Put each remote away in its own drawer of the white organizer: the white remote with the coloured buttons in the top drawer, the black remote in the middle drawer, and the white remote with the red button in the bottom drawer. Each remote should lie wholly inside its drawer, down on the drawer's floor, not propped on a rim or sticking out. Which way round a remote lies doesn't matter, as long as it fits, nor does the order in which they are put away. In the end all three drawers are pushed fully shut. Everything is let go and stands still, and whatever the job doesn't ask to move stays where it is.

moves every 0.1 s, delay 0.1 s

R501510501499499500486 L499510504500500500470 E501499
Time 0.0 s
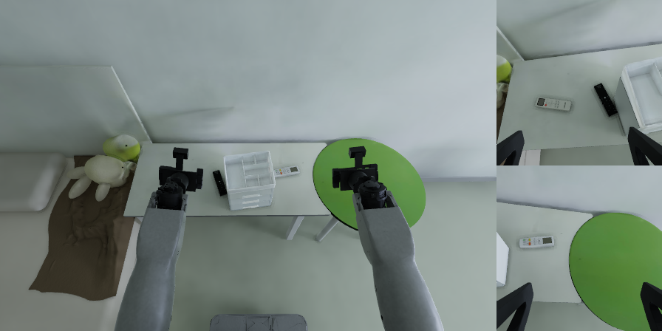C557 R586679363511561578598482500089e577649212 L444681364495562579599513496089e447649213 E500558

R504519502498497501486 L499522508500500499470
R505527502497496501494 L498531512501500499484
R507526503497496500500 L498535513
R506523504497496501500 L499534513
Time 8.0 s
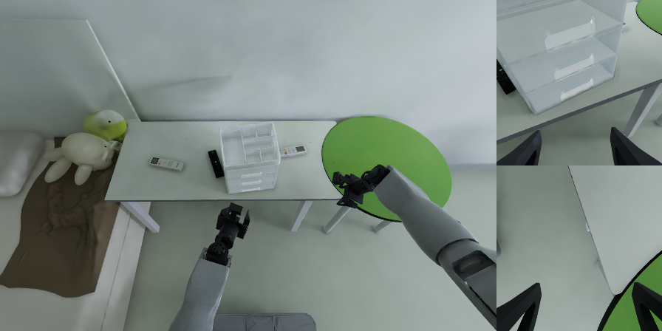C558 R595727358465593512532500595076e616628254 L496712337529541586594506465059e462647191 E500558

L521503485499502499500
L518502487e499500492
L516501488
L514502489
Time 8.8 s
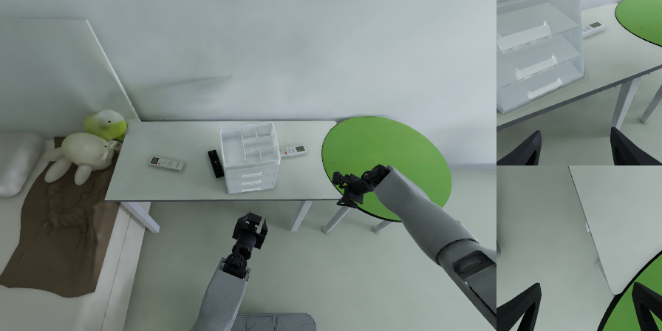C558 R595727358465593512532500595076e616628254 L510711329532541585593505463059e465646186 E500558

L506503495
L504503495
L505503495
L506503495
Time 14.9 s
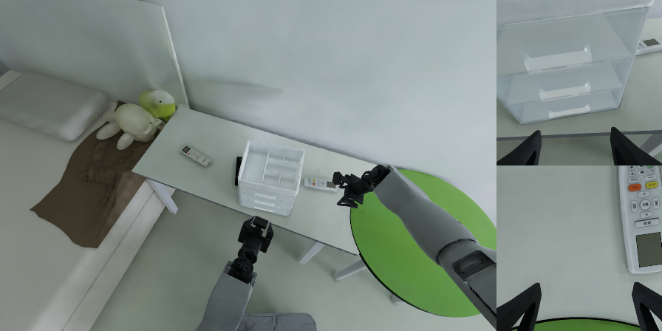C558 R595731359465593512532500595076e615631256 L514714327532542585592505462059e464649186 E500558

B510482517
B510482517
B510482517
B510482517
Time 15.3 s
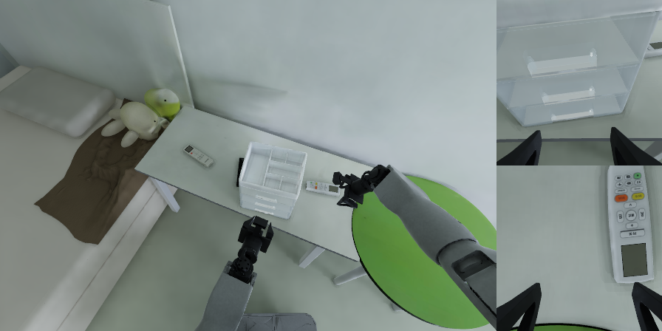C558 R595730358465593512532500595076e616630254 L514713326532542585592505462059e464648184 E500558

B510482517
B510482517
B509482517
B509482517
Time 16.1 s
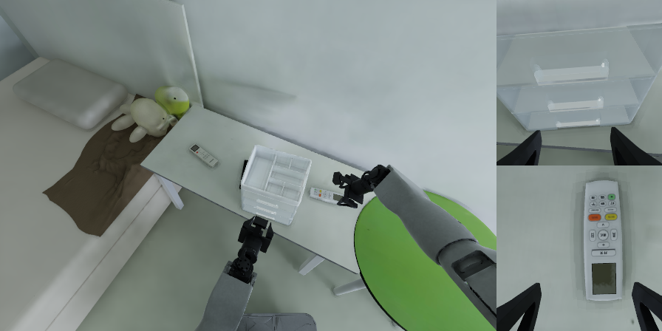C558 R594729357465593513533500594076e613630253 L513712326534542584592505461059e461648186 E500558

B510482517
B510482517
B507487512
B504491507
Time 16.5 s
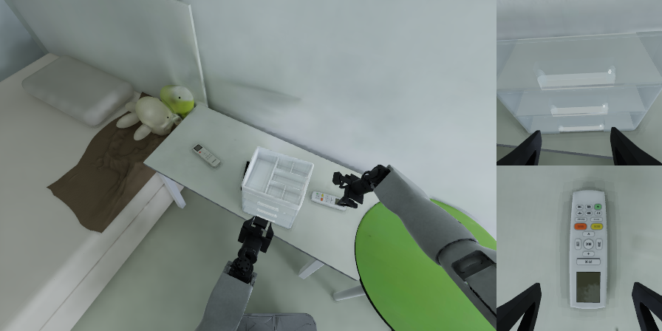C557 R596728361464593512531500595076e617629257 L515711328532542585593505463059e466647186 E500558

B502495503
hold
hold
hold
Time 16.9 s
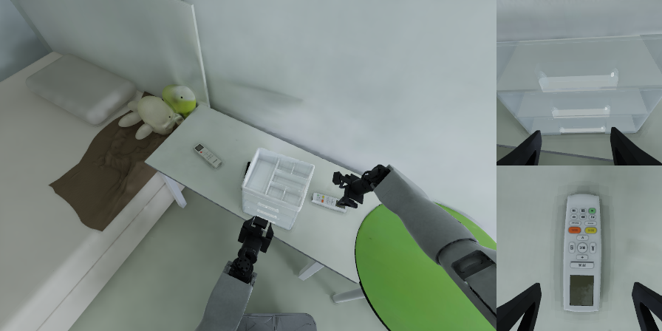C557 R596728360465593512531500595076e617629257 L515711327532542585593505463059e466647186 E500558

R497511500 L504501508500501500500
R494521500 L508501517500502500500
R490529501 L509499522
R485529501 L509497521
R486524503 L510498515500501499500
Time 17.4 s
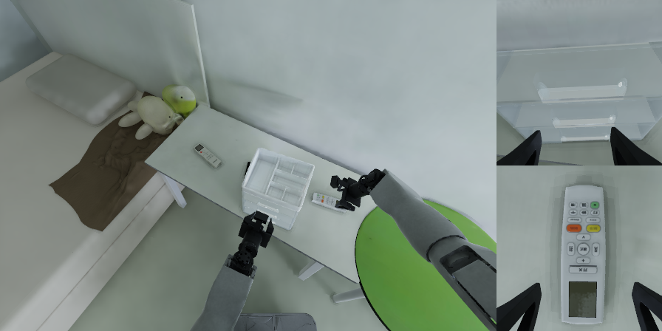C557 R595736360465593512531500595076e612630260 L516712333533542585592506462059e466648191 E500558

R490518504 L508500511e497504513
R492514504 L505502509e495503512
R494511504 L502502508
R495510503 L498502508
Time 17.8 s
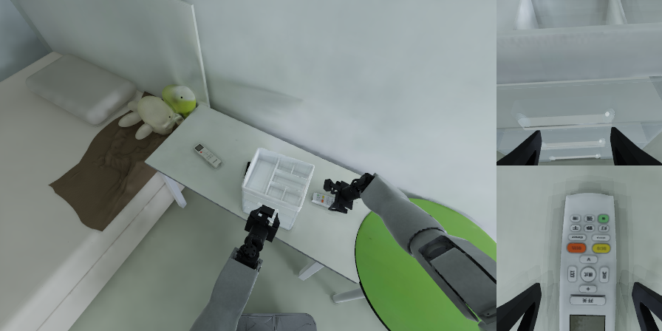C557 R591743360464593512531500595076e603630265 L521711336535541584591504460059e467649195 E500558

R496509502 L499502507
R496506502 L500501505
R497503502 L501501506
R499501502 L501501507
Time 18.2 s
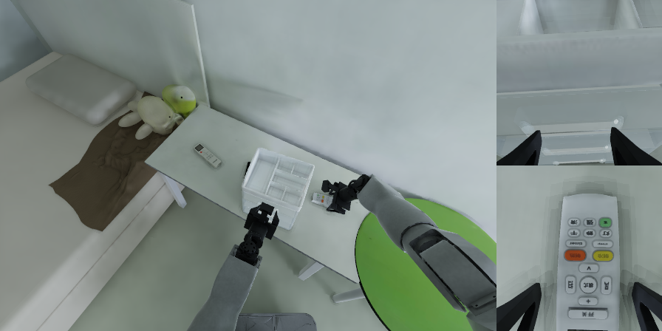C557 R590746361464593512531500595076e599629269 L521711339535541584591504460059e467649197 E500558

L502501508e496502510
L502500506e495502508
L501500504
L499501502
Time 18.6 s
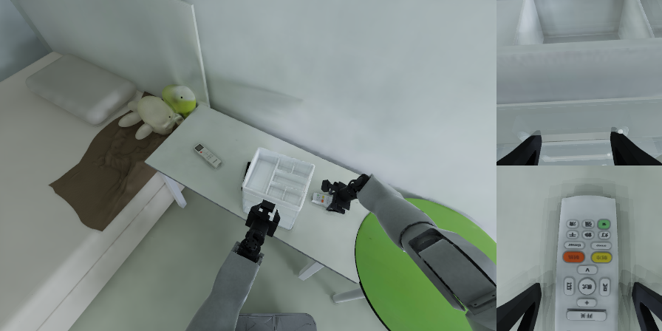C557 R590746361464593512531500595076e599629269 L522711341534542584592504461059e467649200 E500558

L499501502
L499501502
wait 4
R500501500500500501460 L500500501501501500530
R500501500500500501460 L500500500501501500530
R500501500499500500475 L499500500500500500517
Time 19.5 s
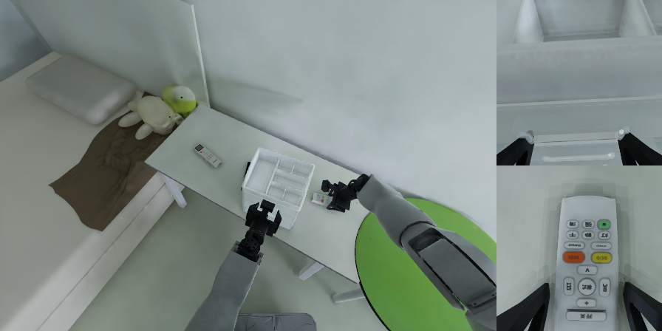C557 R590746361464593512531500595054e599629269 L522711341534542584592504460073e466649200 E500558

R500501500500500500489 L500501500500500500514
R499501501500500500489 L501502499500500500514
R500502499500500500489 L501502499500500500514
L500501500500500500514
L500501500500500500514
R501500500 L498502495500500500514
R500499500 L496502490500500500514
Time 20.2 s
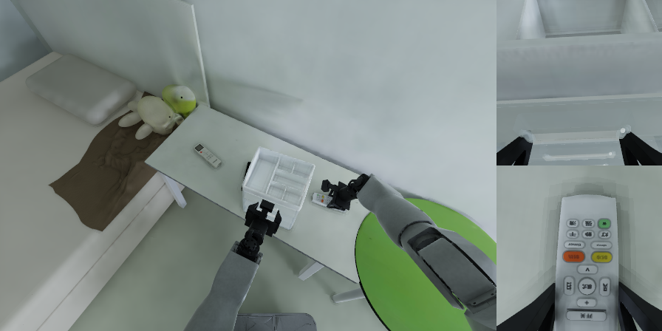C557 R590746361464593512531500595048e599629269 L521712341535542584592504460075e466649200 E500558

R500484499 L492500479500500500514
R502471498 L487500470500500500514
R501469486 L487501468500500500514
R502474476 L489500471501500500514
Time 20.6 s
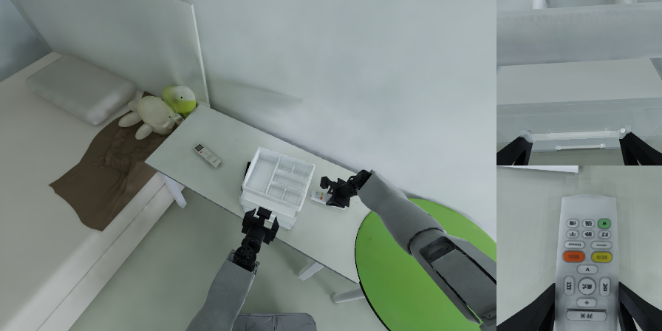C557 R588738361464593512530500595048e606631262 L518712333534542584592504460075e463648193 E500558

R497480467 L489501473501500500514
R497490474 L492501482500500500514
R495489476 L493500483501500500514
R493483476500501500490 L491501480500500500514
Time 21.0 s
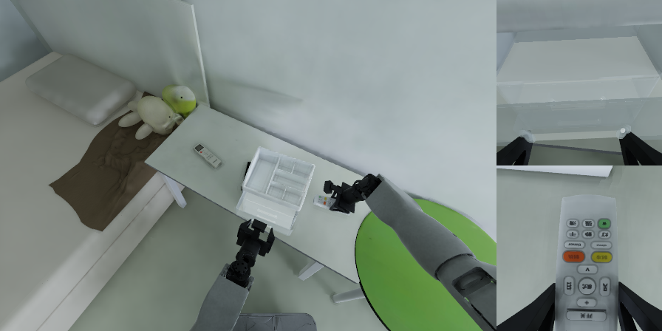C557 R587731351465593511530500595048e618632248 L515712324534542584592504460075e459646184 E500558

R491478472 L490500476501500500514
R498487477 L493500481501500500514
R497490474 L494500485500500500514
R494485472499501500490 L494501487500500501514
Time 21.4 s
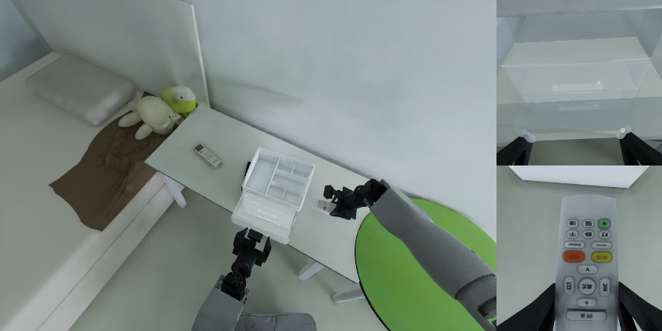C557 R584723342465593512531500595048e626632238 L512712317534542584592504460075e456644178 E500558

R489478471 L494501485500500501514
R495487478 L495500488501500500514
R496489476 L496500492501501500514
R494485473500501500490 L498500495501501500514
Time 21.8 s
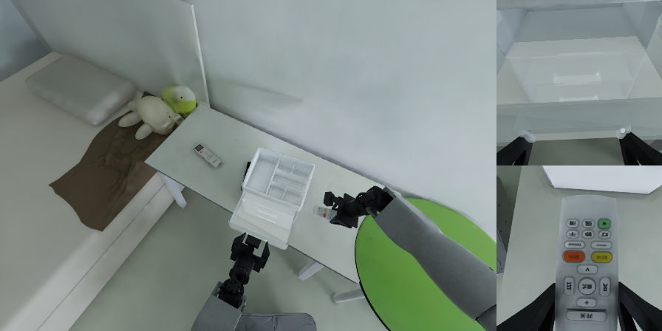C557 R580717333465593511532500595048e631630229 L510712312534542584592504461075e454643175 E500558

R490478470 L498500495500500500514
R495487476 L498500497500500500514
R495489475 L499500498501500500514
R494484474500501500490 L499500499501500500514
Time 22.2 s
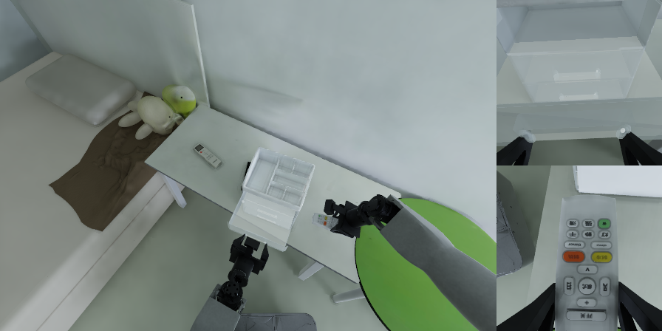C557 R577710323465593512532500595048e637628220 L509712311534542584592504460075e454643174 E500558

R490478470 L500499499501500500514
R494488475 L500499500501500500514
R492489475 L500500500500500500514
R489484475499501500490 L500500500500500500514
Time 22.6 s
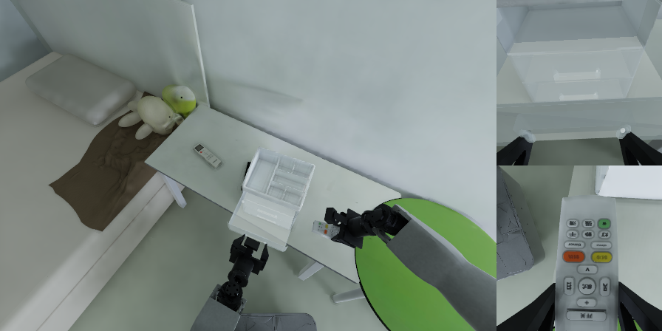C557 R574703313465593512533500594048e641625213 L509712311534542584592504460075e454642173 E500558

R485477473 L500499500500500500514
R490486480 L500500500500500500514
R483490486499501500490 L500500501500500500514
R475489491 L500500501500500500514
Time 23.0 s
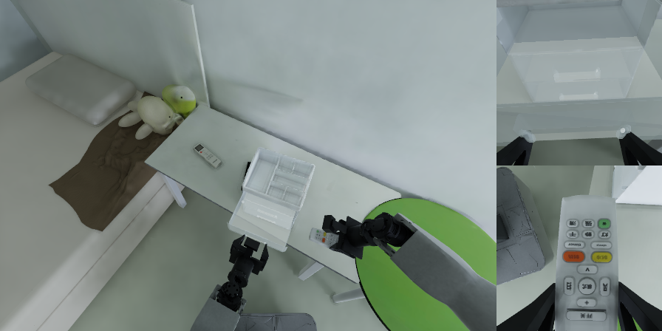C557 R570697304465593512534501594048e643623207 L509711311534542584592504460075e454642173 E500558

R464483493 L500500500500500500514
R473488495 L500501500500500500514
R476494505e483515503 L500501501501500500514
R473497514501501500490e477520510 L500501501501500500514
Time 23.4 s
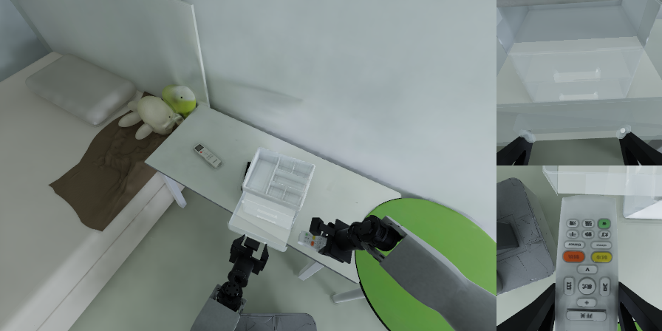C557 R559692301465593511534501594048e639626208 L509711311534542584592504460075e454642173 E500558

R463496519 L500501500500500500514
R470495513 L500501500500500500514
R475497515 L500501500500500500514
R475499518 L500501500500500500514
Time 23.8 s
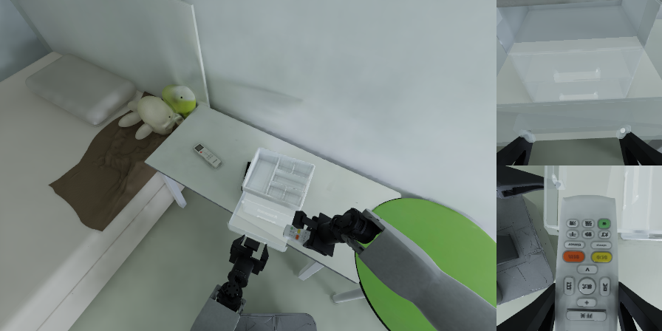C558 R548694303464592513536501593048e630634208 L510714309536542583591504459075e452645173 E500558

R468499522e469520519 L500501500500500500514
R472496516501501502490e472517511 L500501500500500500514
R471498514 L500501500500500500514
R471501515 L501501500500500500514
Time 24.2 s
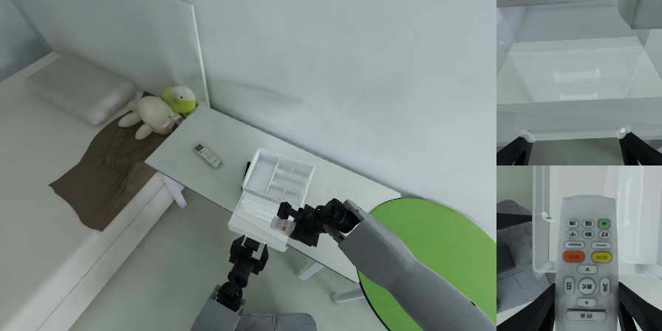C558 R538693310465593514538500593048e620640215 L510714309536542583591504459075e452645173 E500558

R467500520 L501501500500500500514
R473496518e471513513 L500501500500500500514
R477496516e467514506 L500501500500500500514
R478500513 L500501500500500500514
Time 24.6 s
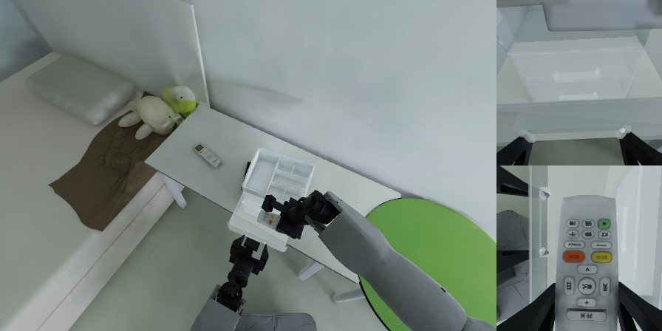C558 R528693317465593514538500593048e611644221 L510714309536542583591504459075e452645173 E500558

R475502509 L500501500500500500514
R479500508e472510504 L500501500500500500514
R485497510e472509500 L500501500500500500514
R489499506 L500501500500500500514
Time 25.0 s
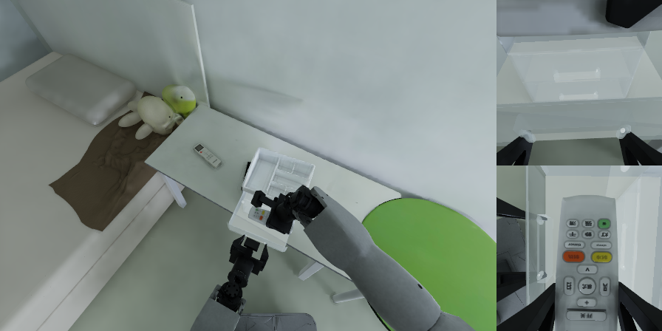C558 R521694321466593514538500592048e601647223 L510714309536542583591504459075e452645173 E500558

R489501501499501501490 L500501500500500500514
R493502502 L500501500500500500514
R493502503e480506495 L500501500500500500514
R491500503e475507494 L500501500500500500514
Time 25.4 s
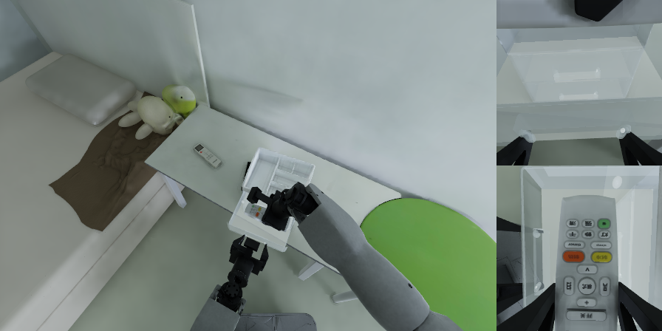C558 R518694322466593514539500592048e595649223 L510714309536542583591504459075e452645173 E500558

R488499503 L500501500500500500514
R489501500 L500501500500500500514
R495502501e482505494 L500501500500500500514
R498501501e484504493 L500501500500500500514
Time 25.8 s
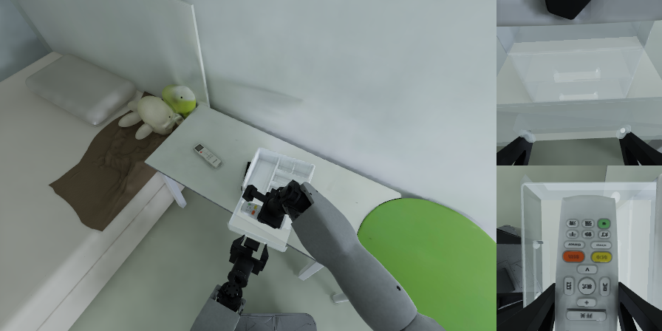C558 R515693324466593515539500592048e588650222 L510714309536542583591504459075e452645173 E500558

R496500500 L500501500500500500514
R495502496 L500501500500500500514
R499501498 L500501500500500500514
L500501500500500500514
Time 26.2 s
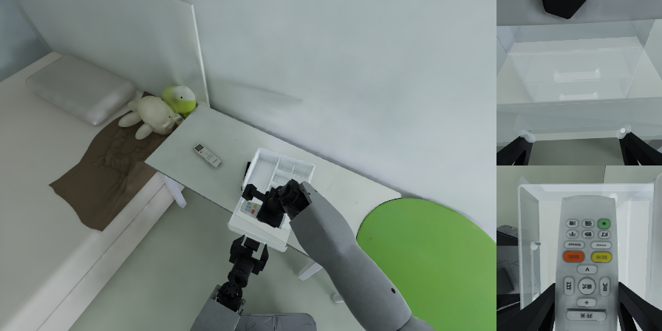C558 R514693324466593515540500592048e585651221 L510714309536542583591504459075e452645173 E500558

L500501500500500500514
L500501500500500500514
L500501500500500500514
L500501500500500500514
L500501500500500500514
R500508500 L500501500500500500514
R501515500 L500501500500500500514
R501526499e478505487 L500501500500500500514
